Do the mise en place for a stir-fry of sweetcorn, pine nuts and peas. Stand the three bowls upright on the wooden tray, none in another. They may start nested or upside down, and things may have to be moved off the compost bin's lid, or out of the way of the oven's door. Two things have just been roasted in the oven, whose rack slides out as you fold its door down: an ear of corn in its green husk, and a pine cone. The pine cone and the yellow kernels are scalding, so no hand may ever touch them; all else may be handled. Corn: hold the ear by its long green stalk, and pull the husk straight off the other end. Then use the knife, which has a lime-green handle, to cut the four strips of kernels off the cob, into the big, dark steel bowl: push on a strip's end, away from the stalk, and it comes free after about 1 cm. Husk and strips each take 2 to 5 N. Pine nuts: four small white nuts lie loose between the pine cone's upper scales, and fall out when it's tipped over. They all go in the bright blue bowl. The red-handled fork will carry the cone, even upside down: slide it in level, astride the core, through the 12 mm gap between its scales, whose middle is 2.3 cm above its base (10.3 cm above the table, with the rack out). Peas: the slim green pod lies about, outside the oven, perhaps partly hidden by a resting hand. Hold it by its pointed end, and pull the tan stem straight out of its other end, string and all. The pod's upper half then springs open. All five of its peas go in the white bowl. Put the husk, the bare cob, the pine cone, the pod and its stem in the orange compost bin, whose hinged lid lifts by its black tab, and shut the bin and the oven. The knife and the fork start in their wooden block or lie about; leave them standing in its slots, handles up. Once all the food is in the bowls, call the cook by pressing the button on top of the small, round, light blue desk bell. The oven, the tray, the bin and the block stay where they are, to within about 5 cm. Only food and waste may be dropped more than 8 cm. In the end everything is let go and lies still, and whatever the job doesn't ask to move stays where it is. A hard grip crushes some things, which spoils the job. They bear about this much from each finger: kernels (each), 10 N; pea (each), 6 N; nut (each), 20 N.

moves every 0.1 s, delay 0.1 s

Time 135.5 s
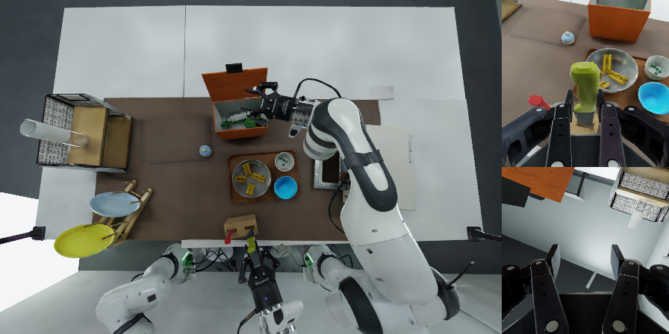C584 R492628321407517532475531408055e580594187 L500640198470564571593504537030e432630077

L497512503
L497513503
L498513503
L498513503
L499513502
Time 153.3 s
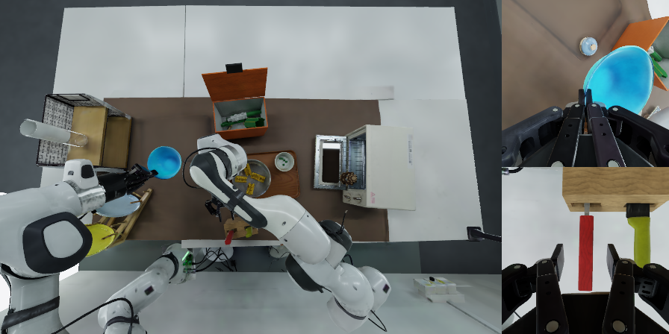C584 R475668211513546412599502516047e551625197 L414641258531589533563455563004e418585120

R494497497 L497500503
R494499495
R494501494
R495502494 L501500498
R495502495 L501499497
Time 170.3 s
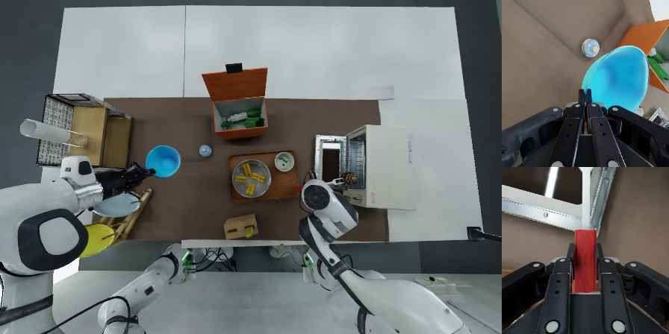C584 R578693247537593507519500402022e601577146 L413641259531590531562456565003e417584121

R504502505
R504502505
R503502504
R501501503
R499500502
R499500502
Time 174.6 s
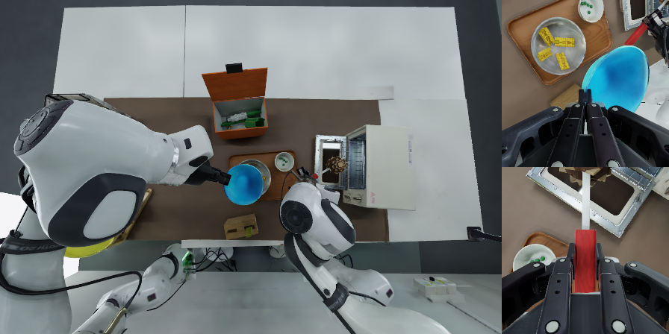C584 R562657255542586528555500417022e601578140 L485617253542589485584455468003e401580158

R487411469500456499490 L502497503499505502496
R485414468499455500490 L498499500500502503496
R483421468498454501490 L498499498501501504496
R481427468496453502490 L498500496501501504496
R479437468496452502490 L499500497501501504496
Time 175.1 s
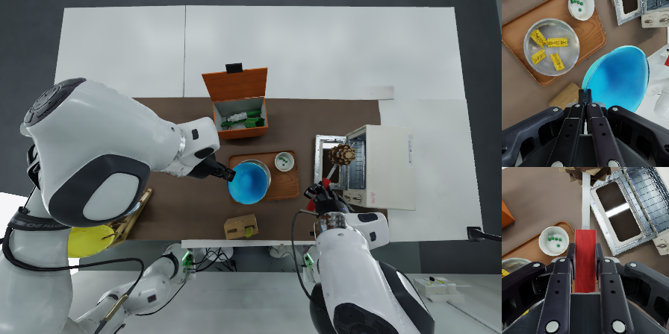C584 R557622248523584549592498460022e616581122 L487616254542589481581454464003e400582166

R477444469496451503490
R476454469496451503490
R475461470496450503490
R475470471496450503490
R475477471496450503490
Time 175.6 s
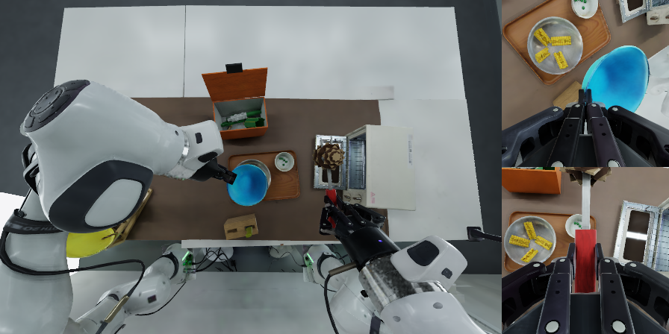C584 R550600240491585552597495525022e630586121 L486616254539590482582457463003e400582166

R474486470496449504490
R474493469496449504490
R475503468496450504490
R476510468496450504490
R479513469496457504490
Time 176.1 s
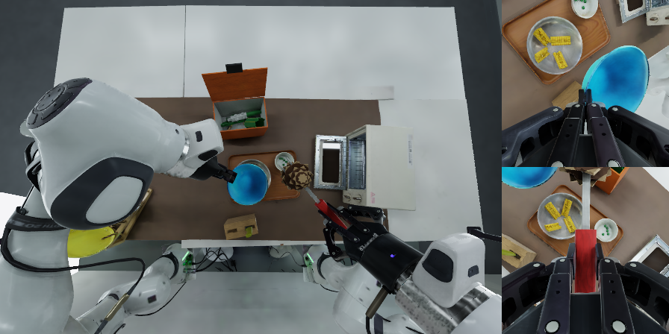C584 R544598234467586538569494572022e640589128 L487616254540590481582456463003e400582167

R483515470495464504490
R488512473495476504490
R492508475495485504490
R495504477495491504490
R496503478495493504490
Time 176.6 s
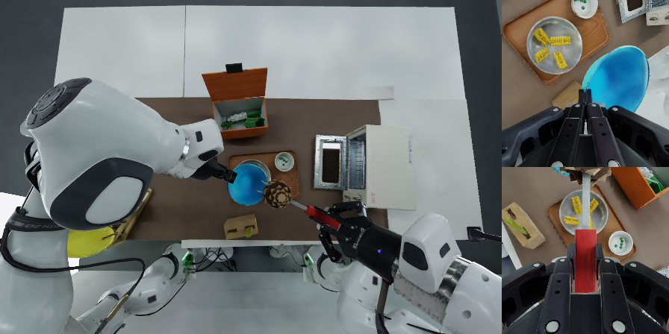C584 R540601232457587526543494590022e645590135 L487616254540590481582456463003e400582167

R496503479495494504490
R496503480495495504490
R498502483496496504490
R499502489498497503490
R500501494
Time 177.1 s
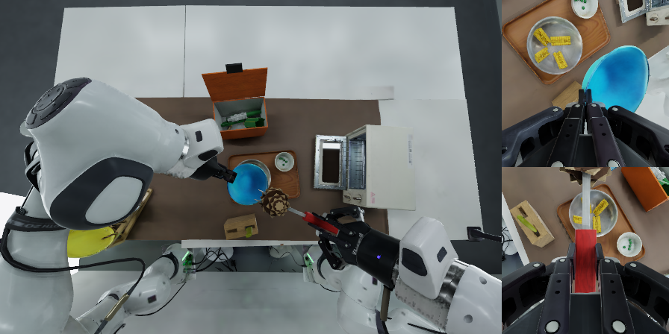C584 R539601227454586521539498592022e647592135 L487616254540590481582456463003e400582167

R500501498
hold
R499500503
R498500503
R498499503
R498499503
R498499503
R498499503
R498499503
R498499503
R499499503
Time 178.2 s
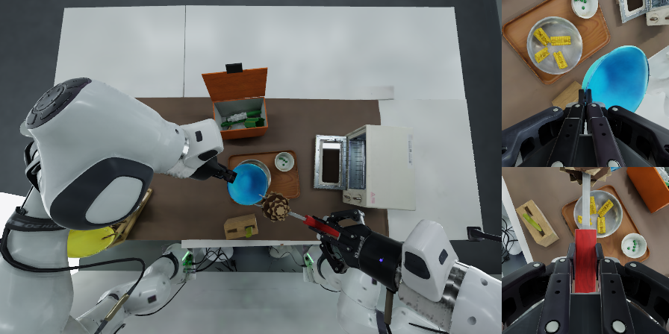C584 R539602226453586519538500593022e649593135 L487616254540590481582456463003e400582167

R499499503
R500499502
R501498502
R502498501
R502498501
R502499501
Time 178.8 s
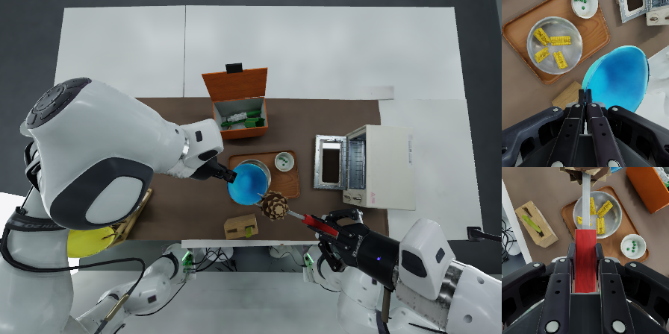C584 R538602226453586520538499593022e648592135 L487616254540590481582456463003e400582167

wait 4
R491503504 L499501500499500495496
R481505507 L499501500498500491496
R471506511 L500502499497500486496
R464507513 L500503500497500484496
R463508513498499501490 L501504501498499483496
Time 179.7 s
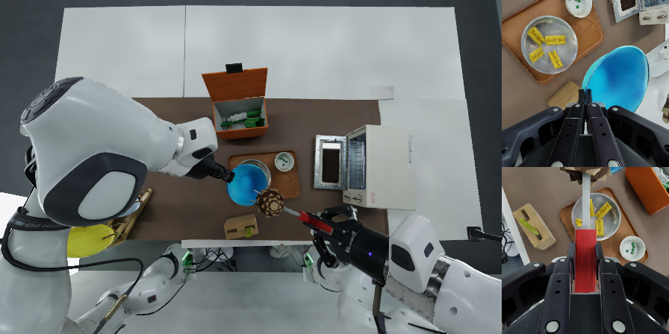C584 R534604229454586521539499592022e644590137 L486615253547586478578448465003e400582165

R465509511496499502490 L501505502499499483496
R470511509492498504490 L502504501500499487496
R475513507490497506490 L502504501501499492496
R483508505492498505490 L503502501501498495496
R489503502495498504490 L505501501501499495496
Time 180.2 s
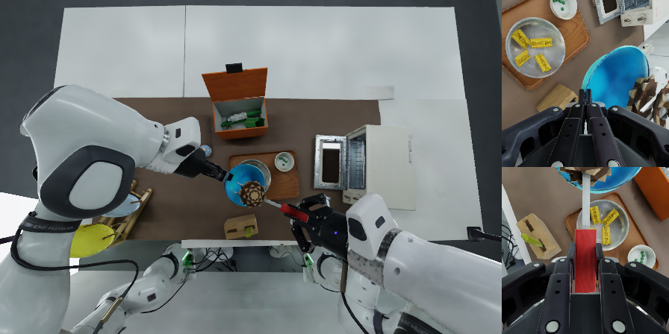C584 R525609233452587514538506592022e638586141 L485617253555580476572440466003e399581162

R493499498491498506490 L505500502501499495496
R494497495486496509490 L504501503501499495496
R496498496481495510490 L503501502501499497496
R497499496479495510490 L501501501
R496500496478495510490
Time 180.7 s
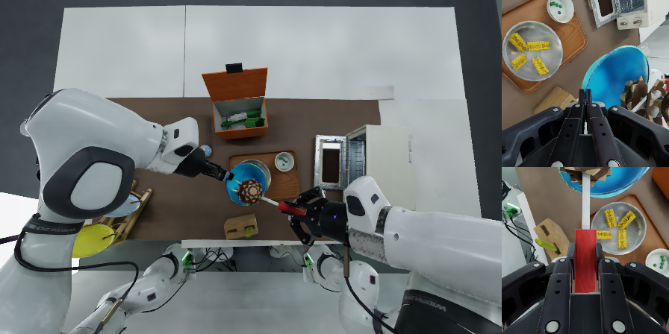C584 R524609233445584501535522591022e636585145 L486617254558578477570438466003e400580161

R494499496477495509490 L502499499
R494499495477495509490 L502499499
R494499496477495509490
R494499496478495509490
R495499496478495509490
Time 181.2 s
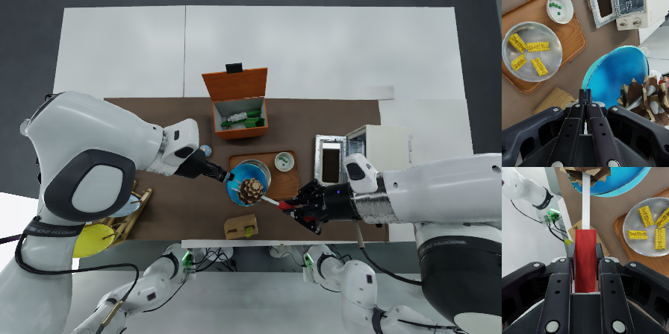C584 R524609233435573476527551582022e635585153 L486617253558578478570438465003e400580160

R495499496477494509490
R495500495477494509490
R495500496477494509490
R495500495477495509490
R495500495477495509490
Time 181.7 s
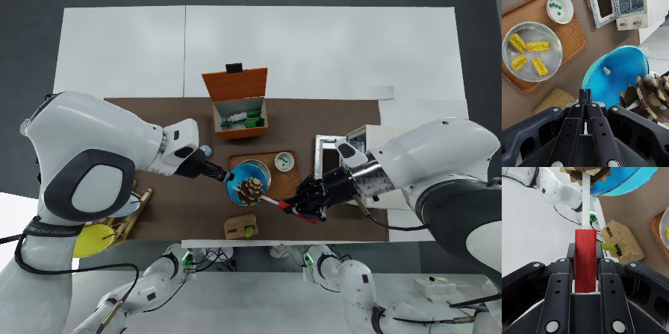C584 R523609233428552454514576563022e633586162 L486617254559578478570438466003e400580160

R496500495477494509490
R496501494476494509490
R496501494476494509490
R496501493475494509490
R497500492474494509490
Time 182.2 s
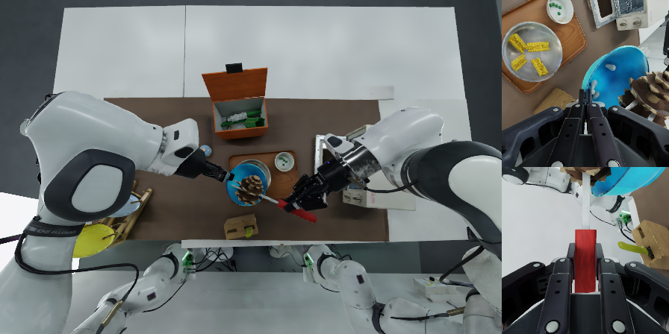C584 R523609234426532441503589545022e632588170 L486617254559578478570438466003e400580160

R497499492471493510490
R498498491467492512490
R498499490462491515490
R499500489457489517490
R499501488453488519490
